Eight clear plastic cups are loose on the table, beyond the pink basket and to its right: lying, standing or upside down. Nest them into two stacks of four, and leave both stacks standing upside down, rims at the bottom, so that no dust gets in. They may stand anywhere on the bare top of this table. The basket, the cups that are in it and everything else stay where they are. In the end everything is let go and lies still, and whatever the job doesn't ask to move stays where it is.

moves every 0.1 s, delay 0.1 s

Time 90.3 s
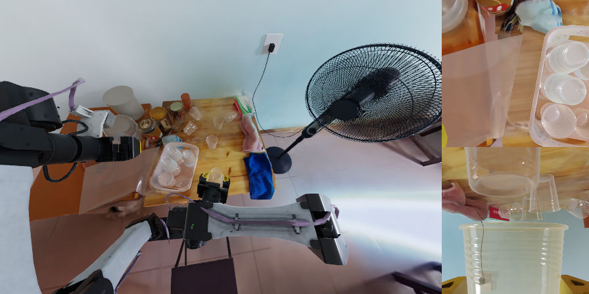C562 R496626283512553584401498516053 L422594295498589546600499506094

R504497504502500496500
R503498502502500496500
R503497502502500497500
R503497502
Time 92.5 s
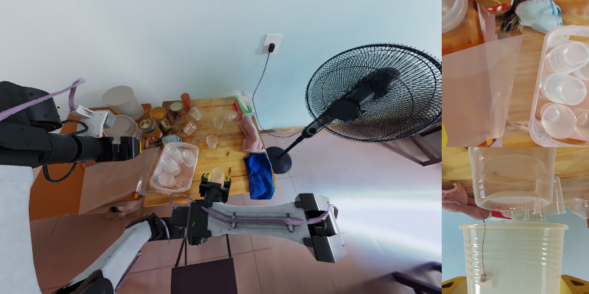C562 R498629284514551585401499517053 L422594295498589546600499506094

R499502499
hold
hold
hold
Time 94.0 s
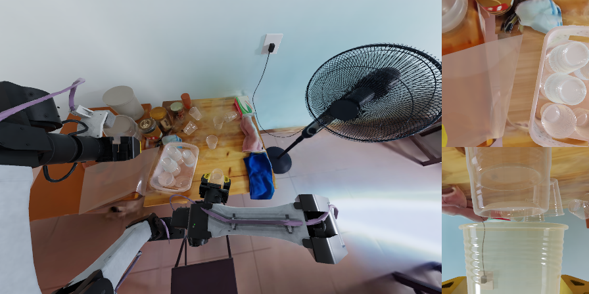C562 R497630284513551585401497517053 L422594295498589546600499506094

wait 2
R501503500500500498500
R501506500500500497500
R502509499500500496500
R502507499500500497500
R502507500500500497500
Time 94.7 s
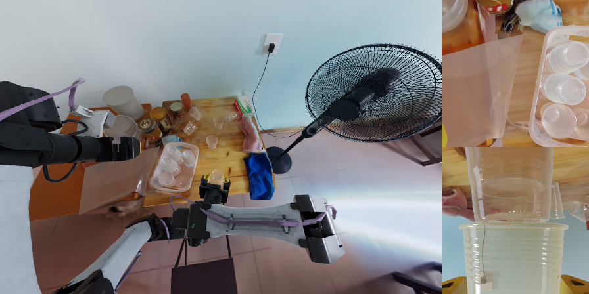C562 R497632284514551585401499517053 L422594295498589546600499506094

R502507500500500496500
R502510500500500495500
R503511500500500495500
R502510500500500496500
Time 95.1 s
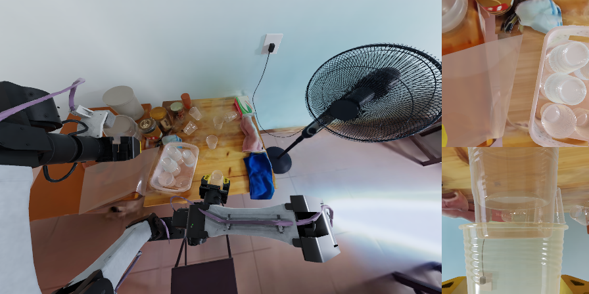C562 R498634283515550585401501517053 L422594295498589546600499506094

R502508500
R502509500
R502509500
R501509500
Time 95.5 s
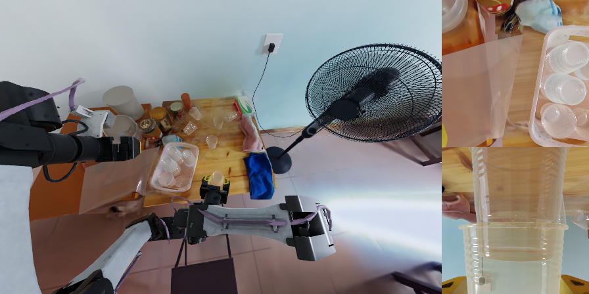C562 R498637283516550585401504517053 L422594295498589546600499506094

R500510500
R500509500
R500510500
R500510500
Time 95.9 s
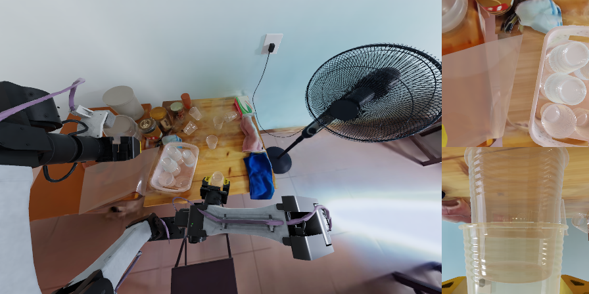C562 R498639283516550585401504517053 L422594295498589546600499506094

R500509500
R500510500
R500511500
R500511500
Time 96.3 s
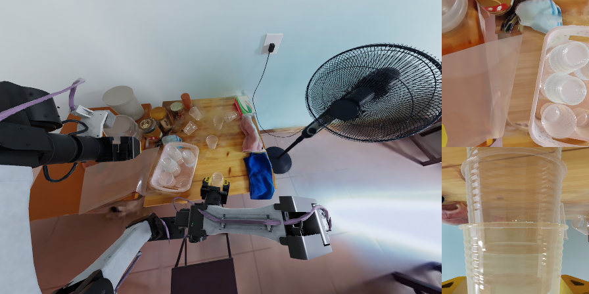C562 R498641283516550585401503516053 L422594295498589546600499506094

R500514501
R501517501
R500500500500500500500
hold
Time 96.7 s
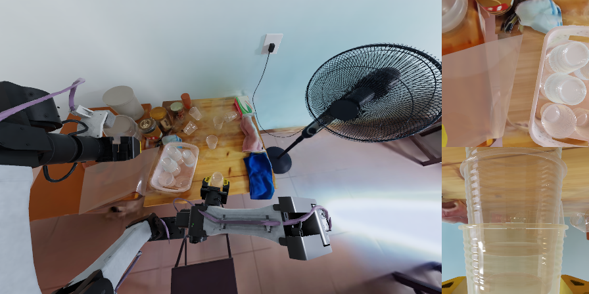C562 R498641284515548586401503516053 L422594295498589546600499506094

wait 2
R502509498497501499500
R503516497495501498500
R504522496494502498500
R505525496493502498500
R504524495491496498500
R503523493489490499500
R503522492488483499500
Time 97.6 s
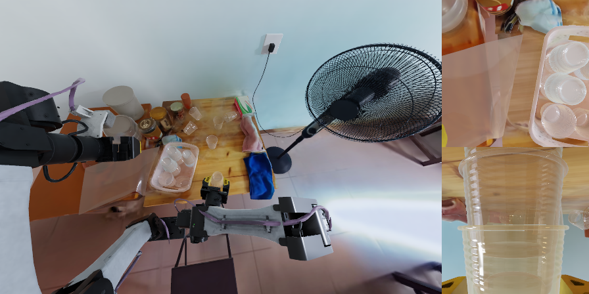C562 R498641284513546588401502513053 L422594295498589546600499506094

R501522492488479497500
R497522493488477497500
R494522495488475496500
R493524494489487496500
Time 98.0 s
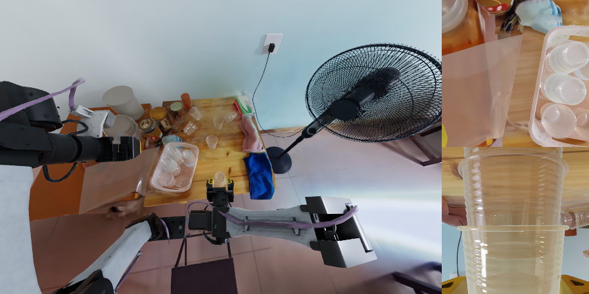C562 R500641284497546589400502496053 L422594295498589546600499506094

R492526492490499495500
R494526492490510495500
R500526493490518497500
R512527493489523497500
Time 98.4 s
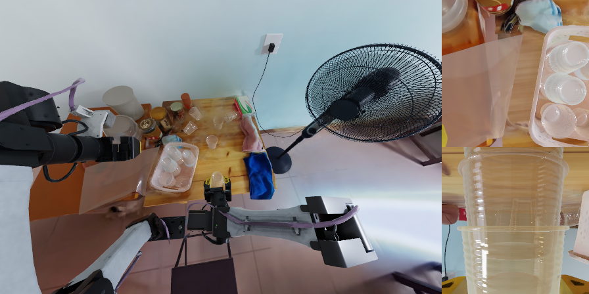C562 R497641284497545589400504495053 L422594295498589546600499506094

R519528492488526498500
R521528492487520497500
R521528492487514497500
R520529491487510497500
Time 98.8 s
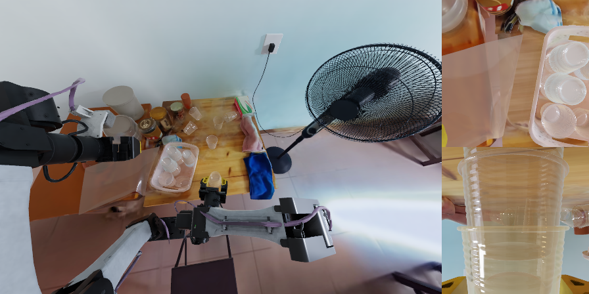C562 R496641284510545589401501511053 L422594295498589546600499506094

R518529492487508495500
R500500500500500500500
R500500500500500500500
hold
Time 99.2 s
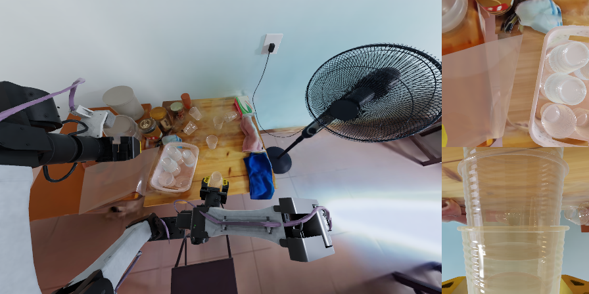C562 R497641284511545589401499513053 L422594295498589546600499506094

R501502501
R501502501
R501502502
R501502501
R501502501
R501502501
R501502501
R501502501
R501502501
R501502501
R501502500
R501502500
R501502500
R501502500
R501502499
R500502499
R501502500
R501502500
R501502500
R501502499
R501502500
R501502500
R501502500
R500502499
R501502499
R501502500
R502502500499500499522
R502501500499500498522
R502489495498500500513
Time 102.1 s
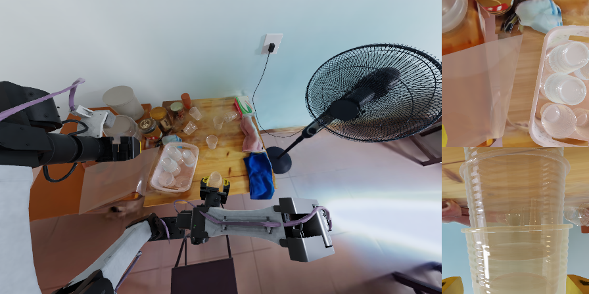C562 R497641284512545588401499513068 L422594295498589546600499506094

R501477490498499502500
R500460486493502510500
R497444483488505520500
R495430487483512533500
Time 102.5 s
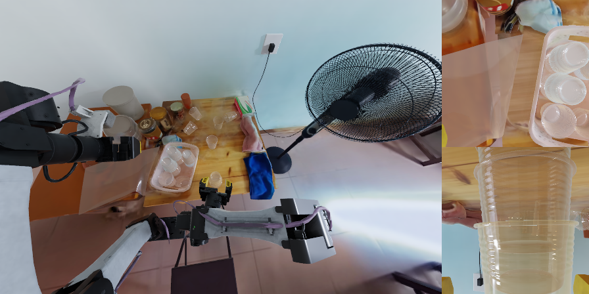C562 R497639282513550586401499515074 L422594295498589546600499506094

R496425494479517540500
R498434504476522543500
R501446513474525543500
R502464522474527543500
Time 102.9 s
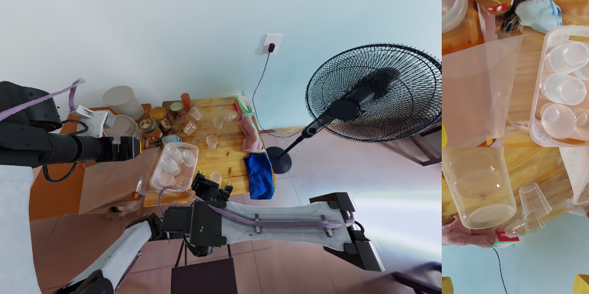C562 R494619281502569573412467534074 L422594295498589546600499506094

R500476526475527544500
R496482528477526546500
R492483529478526549500
R489481530480524551505
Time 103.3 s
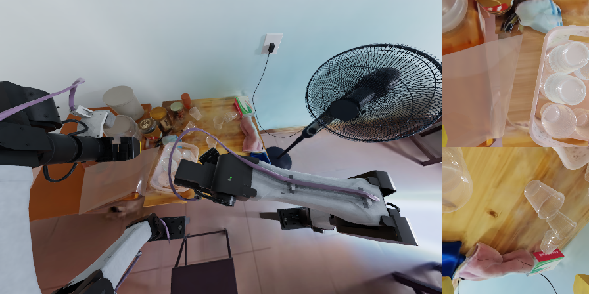C562 R498614292494583555443452567074 L422594295498589546600499506094

R485476532481523554505
R484470535484521557505
R482464538486520560500
R482462541489517562500
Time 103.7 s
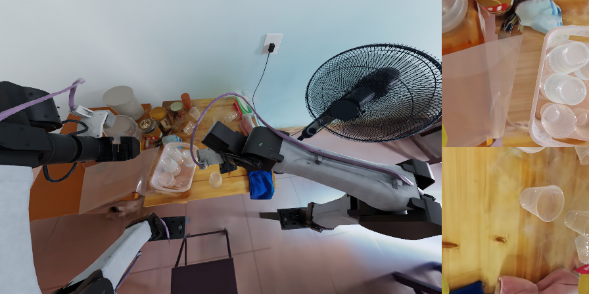C562 R501615304472586543486452587080 L422594295498589546600499506094

R481459543492514565500
R483465541496509566500
R484467538499505566500
R487488532500500562500
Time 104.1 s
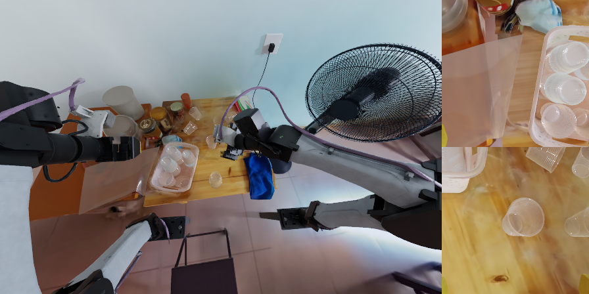C562 R505618317443571541527469591081 L422594295498589546600499506094

R489503528502496558500
R491513524504494549500
R493523522504493542500
R489515519504493532500
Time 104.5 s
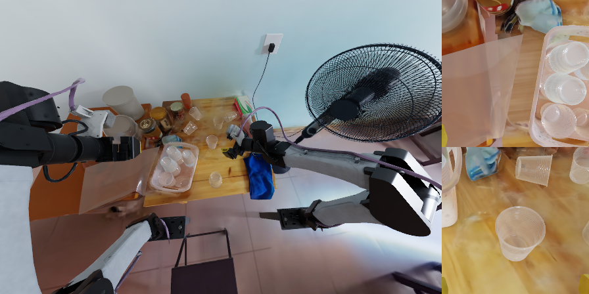C562 R507634325421548539540492591081 L422594295498589546600499506094

R483500517506494524500
R479479512509495518500
R481474507508496512500
R485472506508497509500
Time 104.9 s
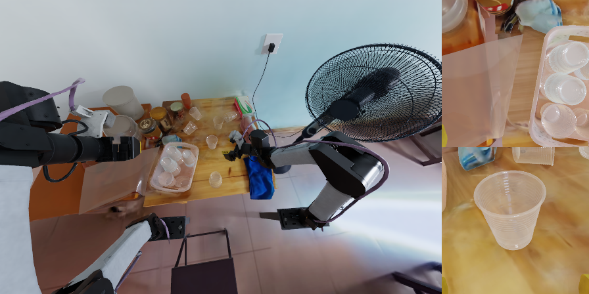C562 R507648328415540535540504592081 L422594295498589546600499506094

R488475505507497508500
R490478504507497507500
R490478504507498507500
R491478504507498507500
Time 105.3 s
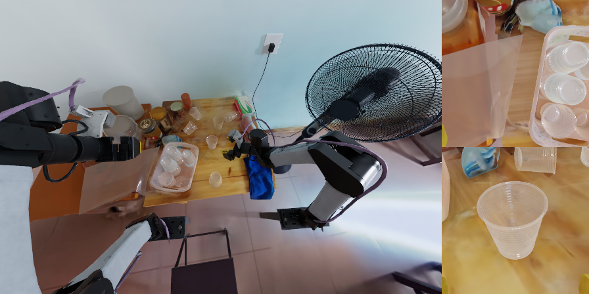C562 R506647328414538535539505592081 L422594295498589546600499506094

R491478505507498507500
R491478504507498507500
R491478504507498506500
R491478504507498506500
R491478505507498506500
R491478504507498506500
R491478504507498506500
R491479504507498506500
R491479504507498506500
R491479504507498506500
R491479504507498506500
R492479504507498506500
R492480504506498506500
R495484503505499505500
